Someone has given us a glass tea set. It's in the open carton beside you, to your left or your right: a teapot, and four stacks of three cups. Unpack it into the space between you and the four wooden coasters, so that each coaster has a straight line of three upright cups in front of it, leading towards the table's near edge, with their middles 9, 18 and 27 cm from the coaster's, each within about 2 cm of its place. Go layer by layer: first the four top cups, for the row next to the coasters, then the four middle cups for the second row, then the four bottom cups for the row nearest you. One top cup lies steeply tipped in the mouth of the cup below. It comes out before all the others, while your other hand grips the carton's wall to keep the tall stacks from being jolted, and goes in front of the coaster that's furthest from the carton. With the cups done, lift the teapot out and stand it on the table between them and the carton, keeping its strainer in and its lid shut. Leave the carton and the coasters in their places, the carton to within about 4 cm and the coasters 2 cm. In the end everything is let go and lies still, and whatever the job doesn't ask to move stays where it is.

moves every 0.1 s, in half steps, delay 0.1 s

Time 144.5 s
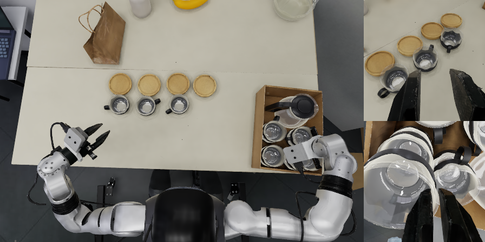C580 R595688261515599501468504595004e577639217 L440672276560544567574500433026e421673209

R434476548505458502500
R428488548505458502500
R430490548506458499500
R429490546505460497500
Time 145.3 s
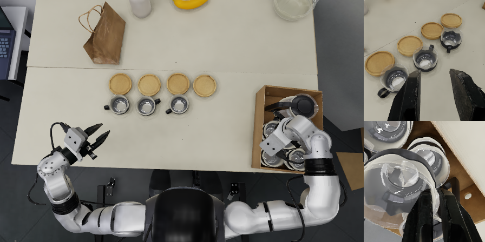C580 R571685276510599509428501569004e575640227 L440672276560544567574500433026e421673209

R425486539504462498500
R427490538504462498500
R427492538504462498500e473484544
R428498539505462497500e469482546
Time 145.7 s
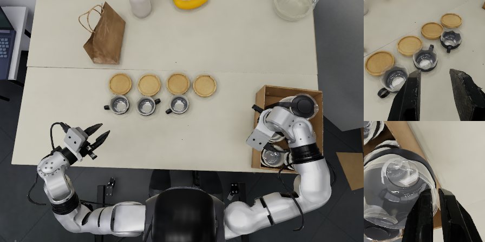C580 R558684282508599512413501550004e572641235 L440672276560544567574500433026e421673209

R430508534502464499500
R435526527497466499500
R432520533502464499500
R435522532502466499500
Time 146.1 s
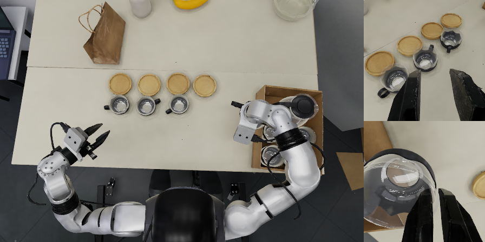C580 R545687287506599513404502529004e566640244 L440672276560544567574500433026e421673209

R433522531502464499500
R433524531503466501500
R433524532504466500500
R432524529504466500500e442508537
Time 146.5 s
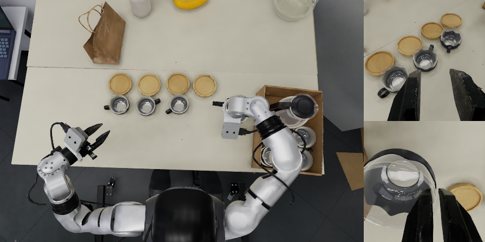C580 R533693292503599513400503507004e558643252 L440672276560544567574500433026e421673209

R431524527503466501500e437510535
R439526525504468498500
R442528522502468499500
R467516518504480498500
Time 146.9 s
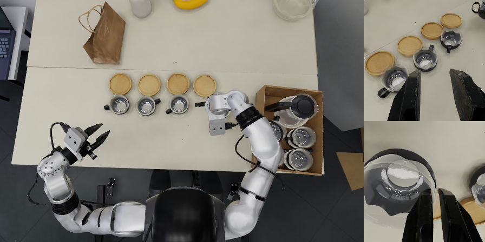C580 R520700295500599512401502485004e548646259 L440672276560544567574500433026e421673209

R472514516504482500500
R477516516504486500500
R473518513504484498500
R477514513504486498500
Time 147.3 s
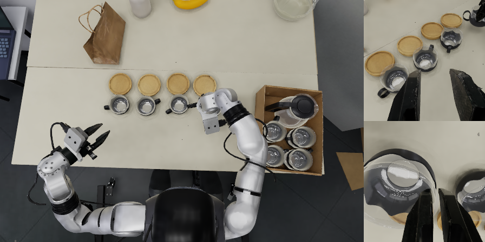C580 R514705296498599512404502473004e540650261 L440672276560544567574500433026e421673209

R490504512504492498500
R495504509504494498500
R497504508504494500500
R495506507504492500500
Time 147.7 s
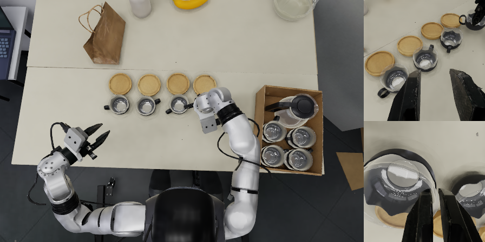C580 R512708297498599512405502469004e536651261 L440672276560544567574500433026e421673209

R495506509504492498500
R495508507504492498500
R500508509503494496500
R502502508
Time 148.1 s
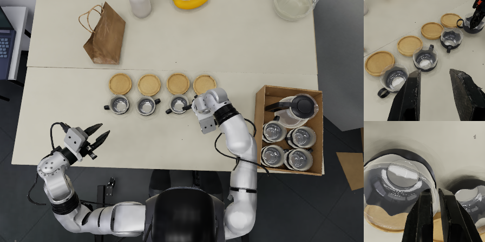C580 R510711297496599512407500464004e534652261 L440672276560544567574500433026e421673209

R504496509
R504492509
R504492507
R501490506
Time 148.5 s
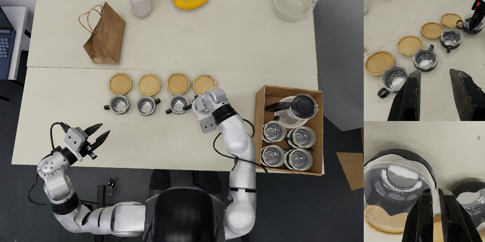C580 R510712297496599511407501464004e533653261 L440672276560544567574500433026e421673209

R501490506
R501490506
R501490506
R501490506
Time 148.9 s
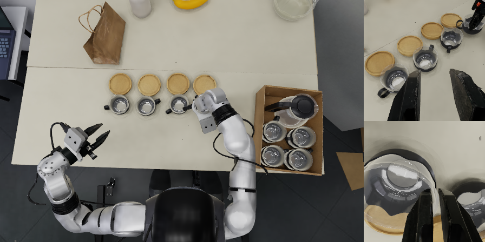C580 R511712297497599512407501464004e533653261 L440672276560544567574500433026e421673209

R499500507
R499508507506500499500
R499514507506498499500
R501510511508500498500
R496504511506498499500
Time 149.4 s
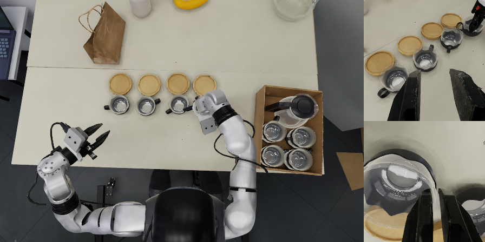C580 R511715297497599512407501464004e534654261 L440672276560544567574500433026e421673209

R497502508
R497498508
R499496507
R499496507503498496523
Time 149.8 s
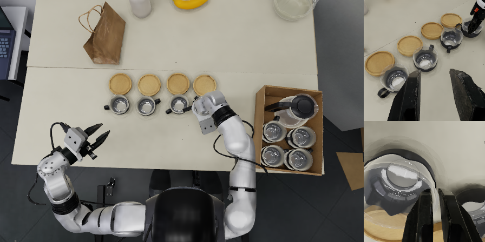C580 R510716297496599513407501464004e534655261 L440672276560544567574500433026e421673209

R501496506503498496523
R503494505503498496515
R504492507
R502492508
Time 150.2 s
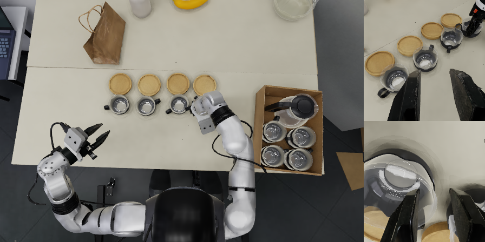C580 R510717297496599513407501464026e533655261 L440672276560544567574500433026e421673209

R501492506
R501492506
R501466506
R503440505504502498500
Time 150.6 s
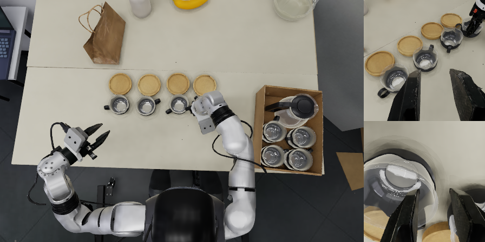C580 R510716297497599513407502464026e533655261 L440672276560544567574500433026e421673209

R512422503504510500500
R523422498505518502500
R542436491504526503500
R542448486504526505500
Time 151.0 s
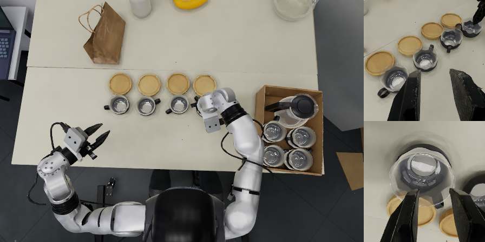C580 R517706298501599514404505474026e541651260 L440672276560544567574500433026e421673209

R555460484506530504500
R553468481504530505500
R556470477504532503500
R558468478505532502500
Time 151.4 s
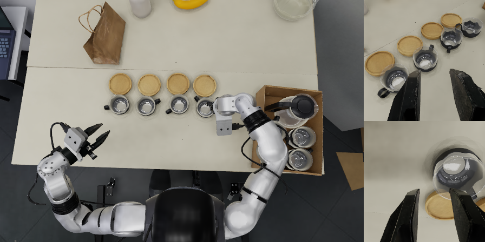C580 R530700295504599516400505495026e554647255 L440672276560544567574500433026e421673209

R557470475504532500500
R558472474504534500500
R561472470503536501500
R560474468503536501500
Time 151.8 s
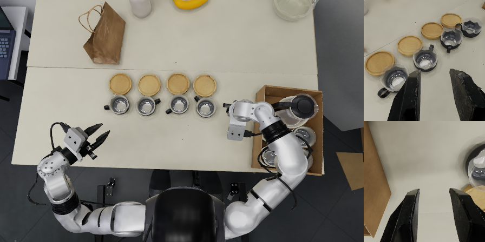C580 R542696291508598517402505517026e564644248 L440672276560544567574500433026e421673209

R560478468504536500500
R563480469504536500500
R562484468504536500500
R564486467505538497500
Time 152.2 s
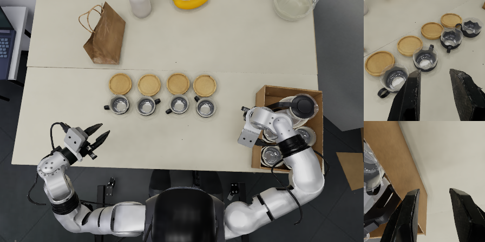C580 R555692285513598517409506540026e571642238 L440672276560544567574500433026e421673209

R563490465505538497500
R566490466506538499500
R563494465506538499500
R558496468506534499500
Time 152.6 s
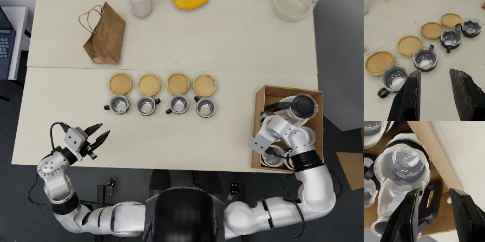C580 R569691278520597516421506562026e575640229 L440672276560544567574500433026e421673209

R537498480504522500500
R532502484504520500500
R531504485504520500500
R536504482504522498500
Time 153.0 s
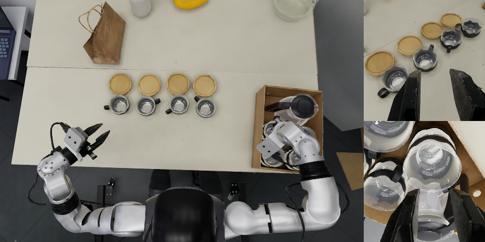C580 R576691274522596514432505573026e576639223 L440672276560544567574500433026e421673209

R527502487504516498500
R518502491504512498500
R514504493504510498500
R509508496503510501500
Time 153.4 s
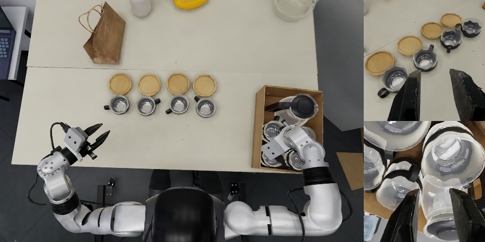C580 R581692271524596513440504580026e576639220 L440672276560544567574500433026e421673209

R511510495503510501500
R510510497502510499500
R512510497504510498500
R508508498504508498500
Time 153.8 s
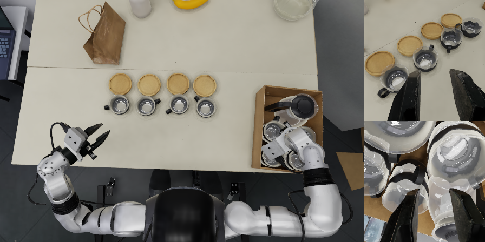C580 R583694270525596513445503584026e577639219 L440672276560544567574500433026e421673209

R504504498
hold
hold
hold
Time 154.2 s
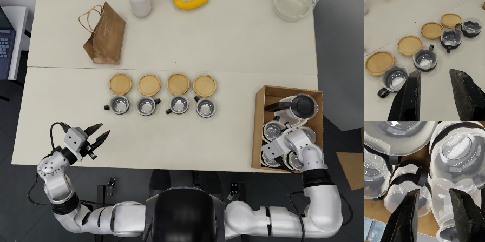C580 R584695270526596513447503585026e577639219 L440672276560544567574500433026e421673209

hold
R503514501
R503532501
R502542499
R500540500
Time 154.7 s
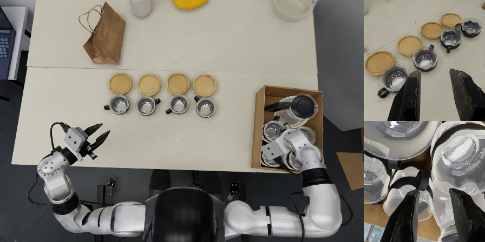C580 R584698270526596513448503585026e577640219 L440672276560544567574500433026e421673209

R500532500
R499528503
R499518503
R499512503
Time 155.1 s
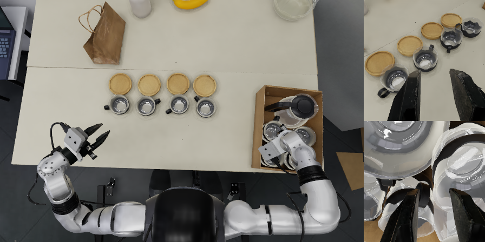C580 R584704270526596513448502585026e577641221 L440672276560544567574500433026e421673209

R501506502500500500494
R500504500500500500494
R502500499500502500488
R502500499500502500488
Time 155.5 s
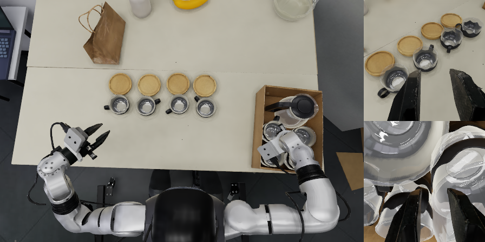C580 R584705270526596513447502585019e577641221 L440672276560544567574500433026e421673209

R500500500500500500490
R500500500500500500493
R502500499500500500495
R500500500500500500495
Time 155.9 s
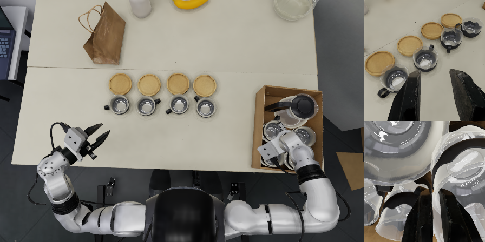C580 R584705270526596513448502585004e577641221 L440672276560544567574500433026e421673209

hold
hold
R500480500500500500504
R502460499
R501434502500494500500
